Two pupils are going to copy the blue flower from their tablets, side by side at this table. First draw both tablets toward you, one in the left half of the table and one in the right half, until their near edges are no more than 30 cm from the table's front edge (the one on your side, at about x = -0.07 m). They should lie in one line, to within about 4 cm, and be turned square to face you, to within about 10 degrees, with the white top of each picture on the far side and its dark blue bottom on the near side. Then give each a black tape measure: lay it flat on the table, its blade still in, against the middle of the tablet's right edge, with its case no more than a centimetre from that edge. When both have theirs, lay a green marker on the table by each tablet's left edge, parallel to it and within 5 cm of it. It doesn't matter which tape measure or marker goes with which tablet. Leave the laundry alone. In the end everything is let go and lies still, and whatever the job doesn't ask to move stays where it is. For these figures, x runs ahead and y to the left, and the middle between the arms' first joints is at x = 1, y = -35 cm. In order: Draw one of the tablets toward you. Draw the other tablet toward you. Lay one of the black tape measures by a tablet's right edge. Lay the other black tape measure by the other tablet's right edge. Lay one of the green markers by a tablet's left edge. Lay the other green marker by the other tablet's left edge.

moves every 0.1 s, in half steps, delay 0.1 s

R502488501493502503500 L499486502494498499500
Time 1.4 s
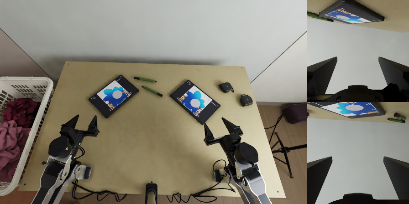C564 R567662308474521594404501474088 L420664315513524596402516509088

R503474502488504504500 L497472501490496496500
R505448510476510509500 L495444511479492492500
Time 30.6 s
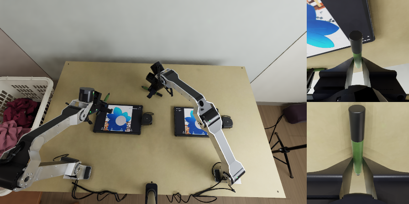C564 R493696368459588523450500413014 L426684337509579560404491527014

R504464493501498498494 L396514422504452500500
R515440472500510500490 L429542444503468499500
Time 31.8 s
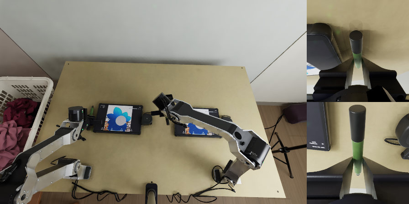C564 R516685324497588547400498497014 L411696326495579562400491503014

R523566458499514494490
R514558485499508497490
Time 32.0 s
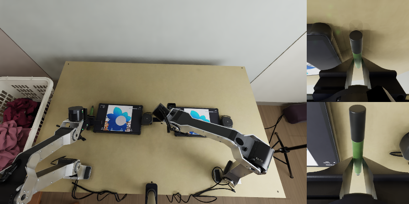C564 R518690320501588547400499503014 L411696326495579562400491503014

R507548493
R502526497
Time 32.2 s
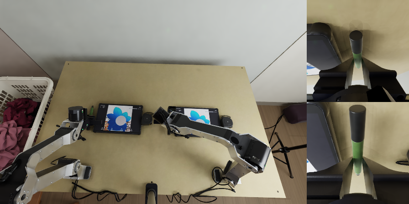C564 R519695319502589546400500504014 L411696326494579562400491503014

R501510498
hold
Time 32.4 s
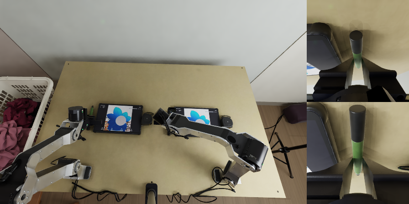C564 R519696319502589546400500504014 L411696326494578562400491503014

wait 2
R500502500501500498507 L500500500500500500508
L500500500
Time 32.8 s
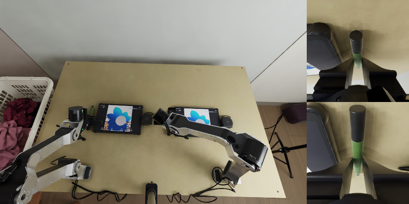C564 R519696319502589546400501504014 L411696326494578562400491503014

R500502500500498500518 L500500500500500500518
R500500500500500500517 L500500500500500500518
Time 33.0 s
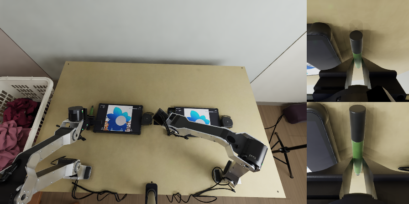C564 R519696319502589546400501504021 L411696326494578562400491503021

R500498500500500500510 L498498499500500500511
R500494500 L500494500
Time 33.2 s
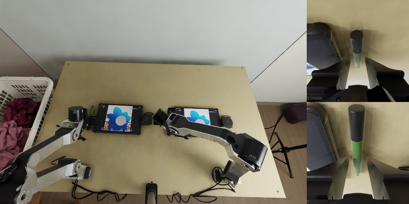C564 R519696319502589546400500504031 L410696326494578562400491503032

R500474500 L501478498
R503456499 L501464498
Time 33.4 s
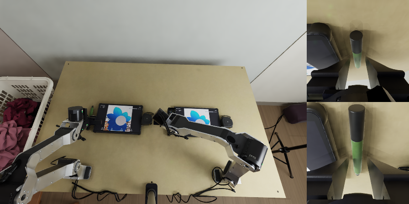C564 R520696318503589545400502504031 L410696325494580560400490503032

R519424481501500503510 L510430495503500499508
R536402461501500503510 L521408485504500500508
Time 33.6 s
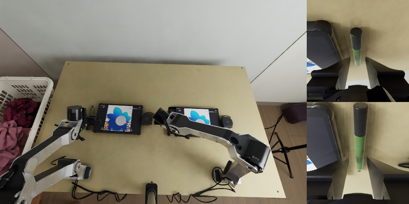C564 R521690317504589545400502504035 L410691324493581559400490502035

R554402439502500504519 L538396476507502500518
R566416428502498504514 L548398468508504498515
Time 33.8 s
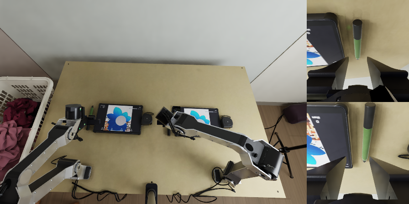C564 R525681312503589545400501504047 L413683321492581559401490501046

R559442438503498502513 L543422472508504498514
R543456456503500502507 L532442478507504497508
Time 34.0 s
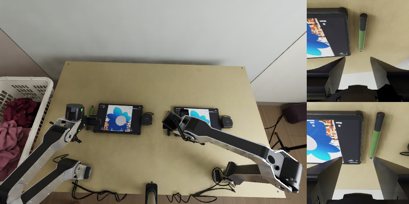C564 R532675306503589546400501504056 L417675318493579560400490501056

R522476476 L520470487
R508490491 L509486496
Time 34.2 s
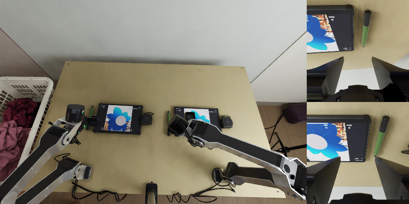C564 R534672303502589546400500504060 L419672317494579561400491502060

L503496499
hold
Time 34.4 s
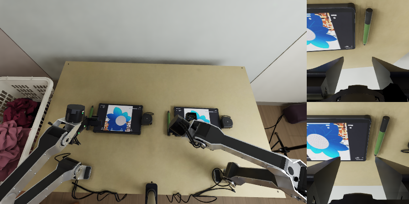C564 R534672303502588547400500504060 L419672317494579561400491502060

hold
hold
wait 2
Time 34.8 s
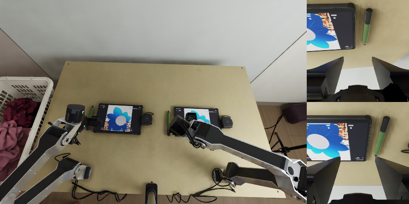C564 R534672303502589546400500504060 L419672317494579561400491502060

hold
hold
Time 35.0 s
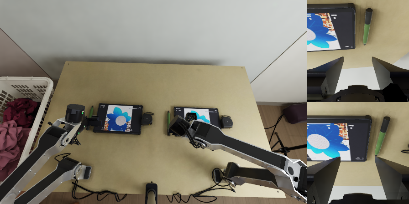C564 R534672303502589546400500504060 L419672317494579561400491502060

hold
hold
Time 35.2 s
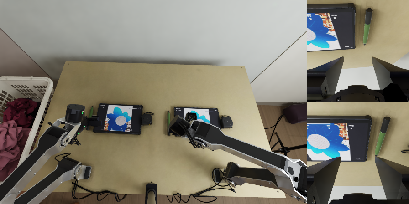C564 R534672303502589546400500504060 L419672317494579561400491502060

hold
hold
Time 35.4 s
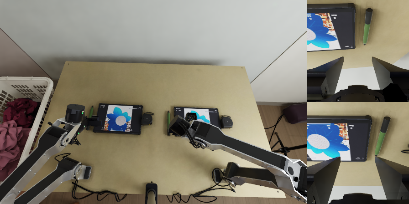C564 R534672303502589546400500504060 L419672317494579561400491502060

hold
hold
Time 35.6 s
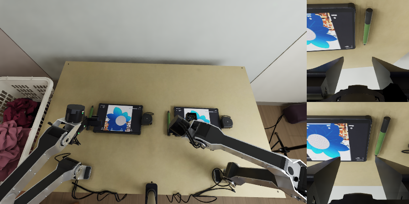C564 R534672303502589546400500504060 L419672317494579561400491502060

hold
hold
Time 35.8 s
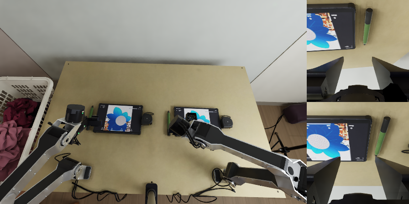C564 R534672303502589546400500504060 L419672317494579561400491502060

hold
hold
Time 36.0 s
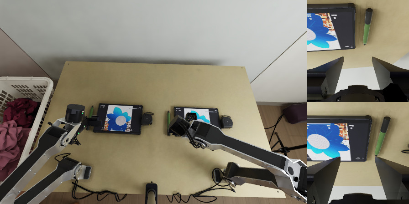C564 R534672303502589546400500504060 L419672317494579561400491502060

done
